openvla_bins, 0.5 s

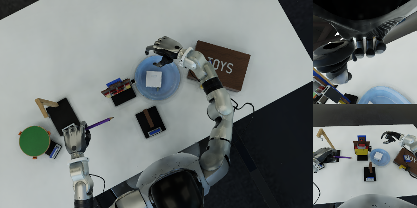R -15 -159 1203, -68 40 62, 58 81 10, 34, tips -7 -68 137, -7 -115 135, 5 -76 88, 19 -80 86, 30 -85 75. L -242 85 1197, 25 -33 91, -33 -91 -24, 9, tips 0 84 132, -2 106 131, 7 79 84, 22 81 85, 36 82 77. Camera 1339, 0 -7 -100

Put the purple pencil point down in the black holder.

128 128 128 129 128 128 116 128 128 128 128 128 128 128 128 128 128 128 128 128 128 128 140 112 91 151 84 176 0 128 128 128 128 128 128 128 128 128 128 128 128 128 128 128
